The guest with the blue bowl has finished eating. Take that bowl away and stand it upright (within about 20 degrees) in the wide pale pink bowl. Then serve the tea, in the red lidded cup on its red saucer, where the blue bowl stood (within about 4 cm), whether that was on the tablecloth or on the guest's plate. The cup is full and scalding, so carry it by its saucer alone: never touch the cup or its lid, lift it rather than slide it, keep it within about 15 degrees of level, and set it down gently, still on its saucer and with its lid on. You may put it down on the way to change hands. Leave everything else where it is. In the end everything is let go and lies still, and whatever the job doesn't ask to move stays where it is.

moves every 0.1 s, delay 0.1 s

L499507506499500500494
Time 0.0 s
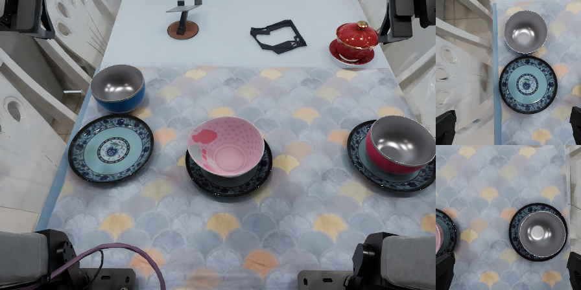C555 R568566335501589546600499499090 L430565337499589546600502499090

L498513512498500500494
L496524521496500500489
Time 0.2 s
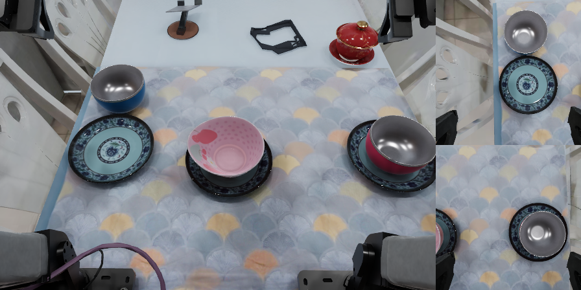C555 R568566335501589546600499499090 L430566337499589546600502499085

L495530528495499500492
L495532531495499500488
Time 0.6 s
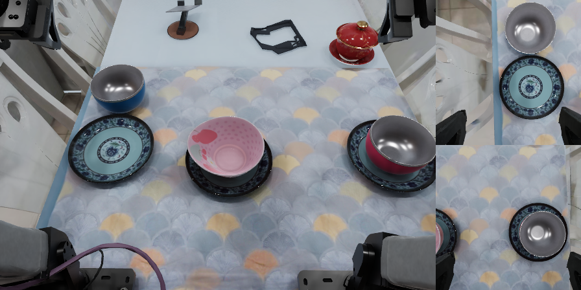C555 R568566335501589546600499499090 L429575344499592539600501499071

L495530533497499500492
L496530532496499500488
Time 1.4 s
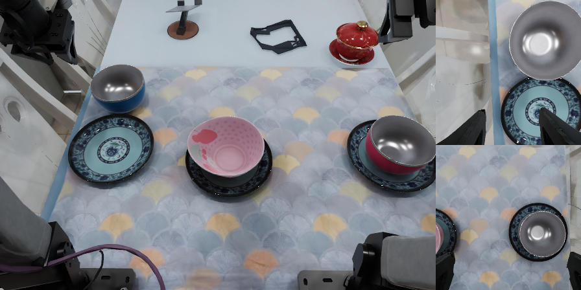C555 R568566335501589546600499499090 L426598362501597525600500499040

L499513520501499500500
L500512517501499500500
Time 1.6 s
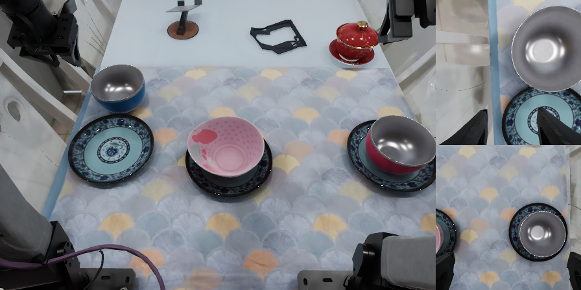C555 R568566335501589546600499499090 L425602365501597524600499499038

L500514516
L500514515
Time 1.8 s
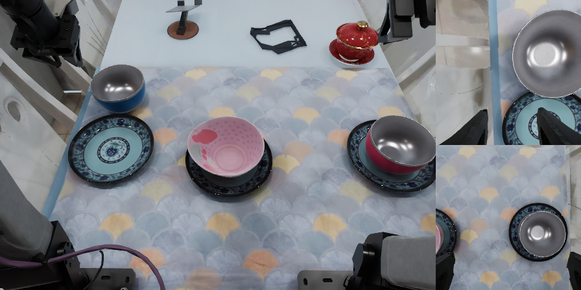C555 R568566335501589546600499499090 L425604366501597524600499500038

L500508512
L501507509500499500495
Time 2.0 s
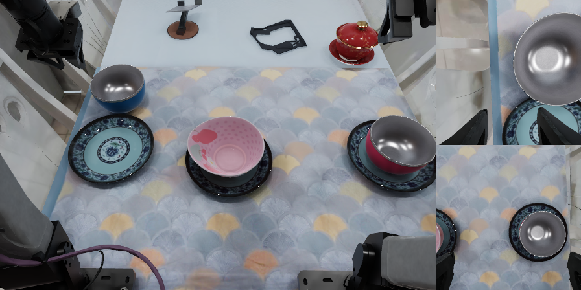C555 R568566335501589546600499499090 L425606368501597524600499500038

L501508507500500500495
L501510507
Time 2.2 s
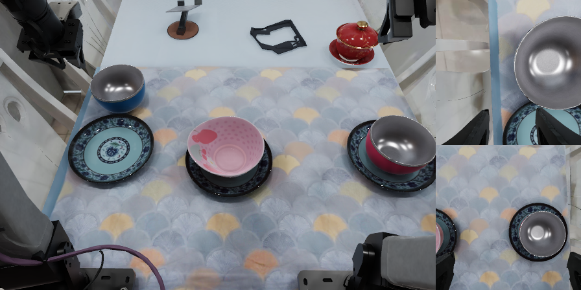C555 R568566335501589546600499499090 L425607369500597524600500500035

L501510507
L501512506
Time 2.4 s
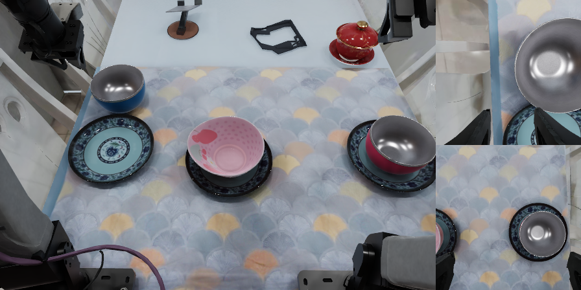C555 R568566335501589546600499499090 L424608370500597525600500500033

L502513504
L502512502
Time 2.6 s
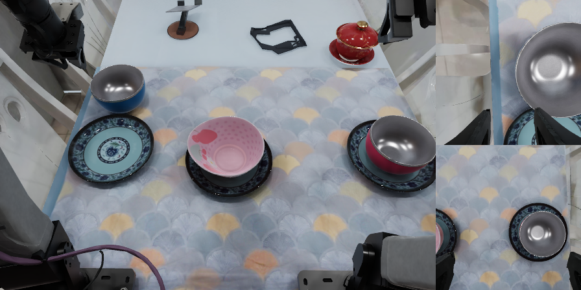C555 R568566335501589546600499499090 L424608371500597526600500500033

L502510500
L503508500
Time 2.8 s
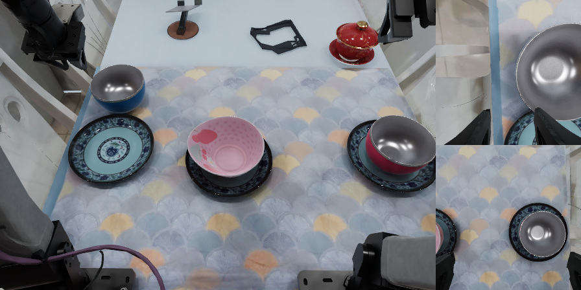C555 R568566335501589546600499499090 L424609371500597526600500500033

L503507500
L503507499
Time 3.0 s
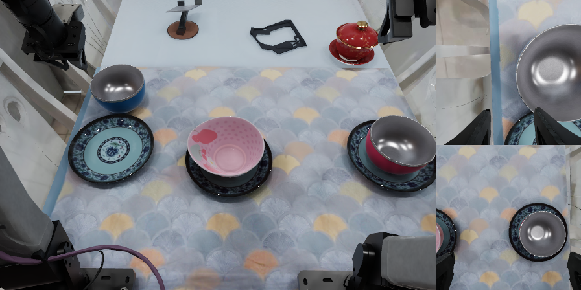C555 R568566335501589546600499499090 L424609371500597526600500500033

L502507499
L502506499
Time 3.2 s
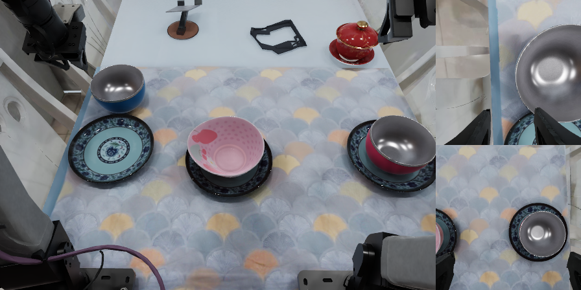C555 R568566335501589546600499499090 L425610371500597526600500499033

L501504499
L501502499
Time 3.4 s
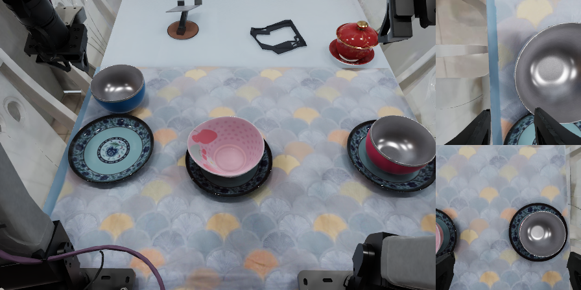C555 R568566335501589546600499499090 L425611371501597525600500499033

hold
hold
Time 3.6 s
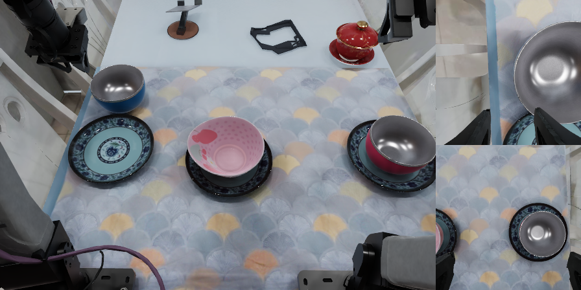C555 R568566335501589546600499499090 L425611371501597524600500499033

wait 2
L501505504
L502511508
L504521513
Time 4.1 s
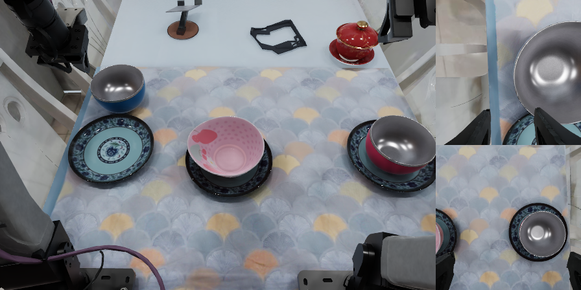C555 R568566335501589546600499499090 L425612371501597524600500500033

L504527517
L503530517
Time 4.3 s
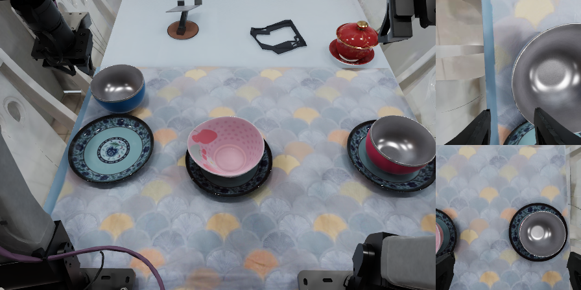C555 R568566335501589546600499499090 L426617374501597523600499499033

L501531516
L499526513
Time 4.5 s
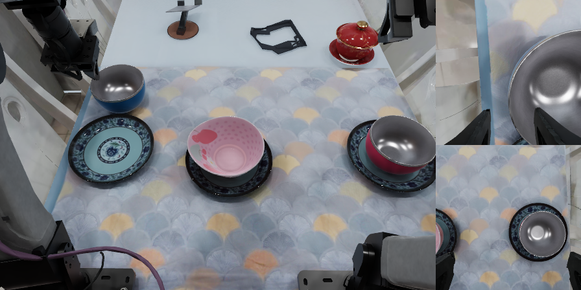C555 R568566335501589546600499499090 L427621375501598522600499499033

L498522512
L499511510
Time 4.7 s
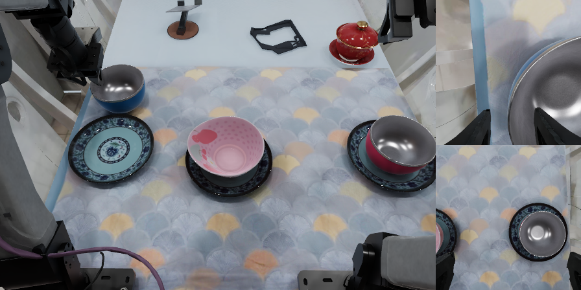C555 R568566335501589546600499499090 L427626376501598522600499499033

L499504508
L499499505502499501466
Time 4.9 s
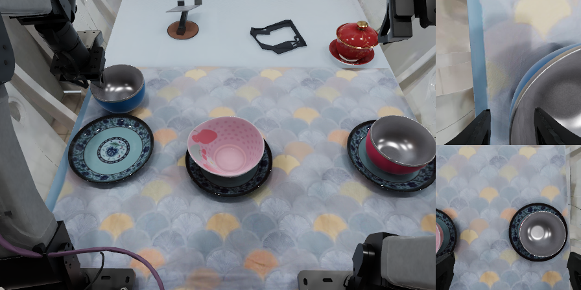C555 R568566335501589546600499499090 L427628377501597523600499500033

L499499503501499501466
L500499502501500500488
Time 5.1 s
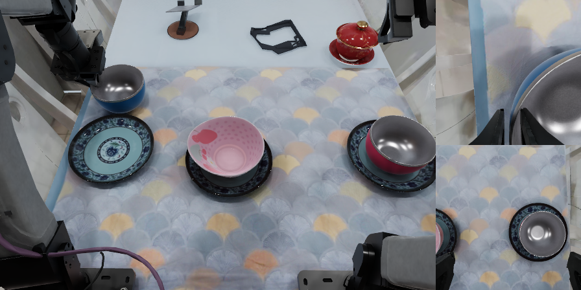C555 R568566335501589546600499499090 L427628378501597524600499500008

hold
hold
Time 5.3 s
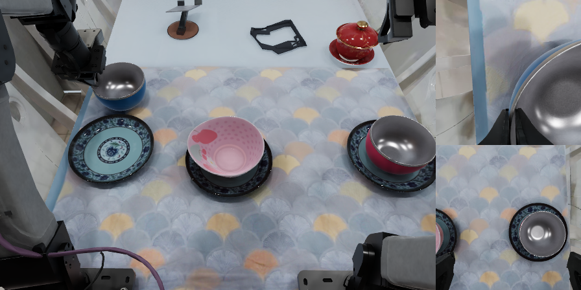C555 R568566335501589546600499499090 L427628378501597524600499500004

hold
L498492500
L498485500
L500473499
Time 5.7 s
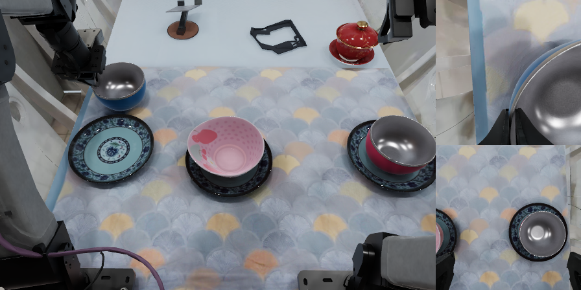C555 R568566335501589546600499499090 L427628378501597524600499500004

L501461498
L506451497
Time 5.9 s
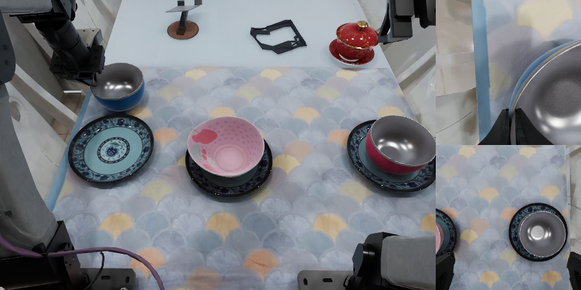C555 R568566335501589546600499499090 L426627377499598522600501501004

L511446495
L517443491
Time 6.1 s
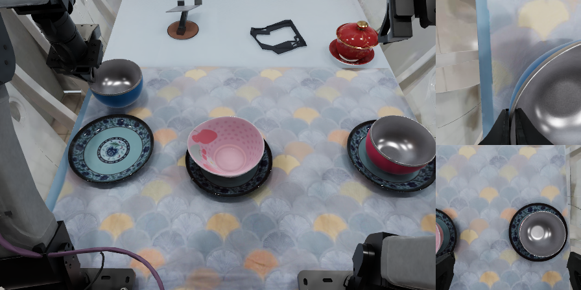C555 R568566335501589546600499499090 L426623377499598521600501500004

L521441490503500499497
L519446490504499499497
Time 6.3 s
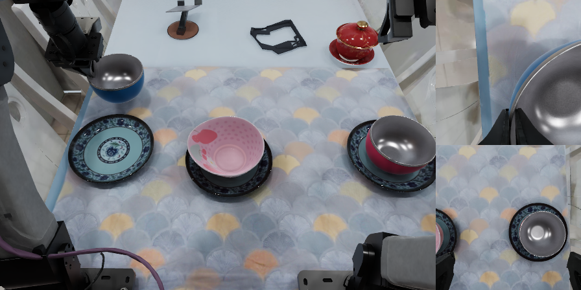C555 R568566335501589546600499499090 L429618376499598521600502499004

L517452490503499499497
L510463491503498498497
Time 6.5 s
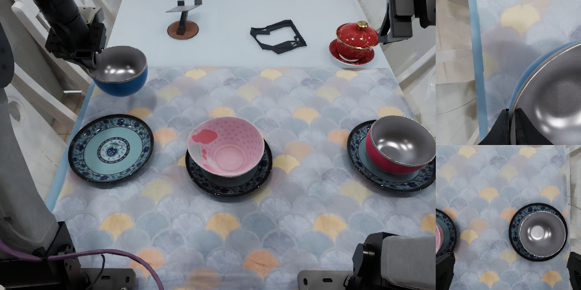C555 R568566335501589546600499499090 L432612375499598521600502499004

L505471495503498498497
L502475497504499498497
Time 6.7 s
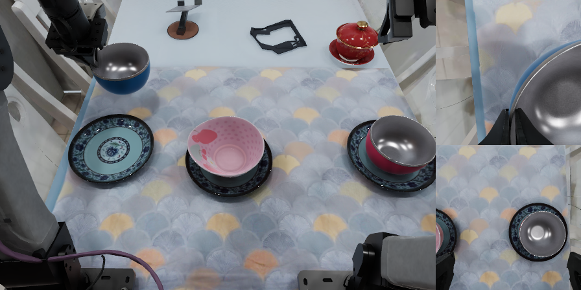C555 R568566335501589546600499499090 L433610374499598520600502499004

L502476499504499498497
L502476501505499498497
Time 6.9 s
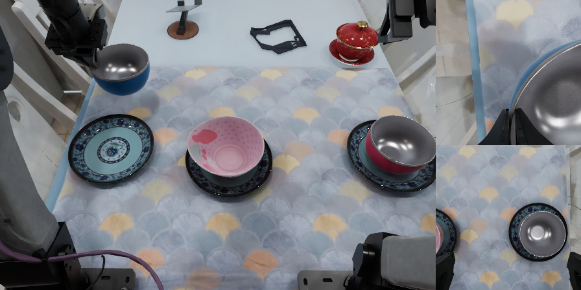C555 R568566335501589546600499499090 L433610373498598519600502499004

L502475501505499498497
L502477502506499499497
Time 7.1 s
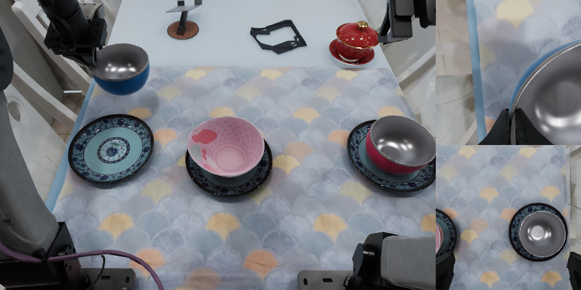C555 R568566335501589546600499499090 L433609373498598520600502500004

L502484501504500499497
L502494500
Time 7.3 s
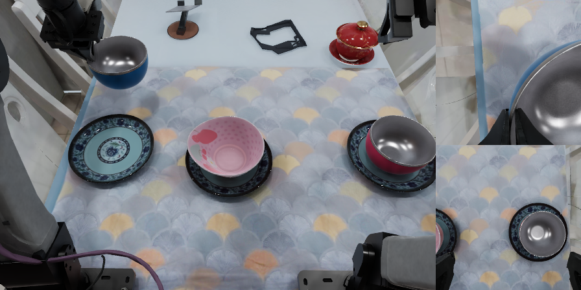C555 R568566335501589546600499499090 L433605373498597523600502500004

L502502500
L502505500
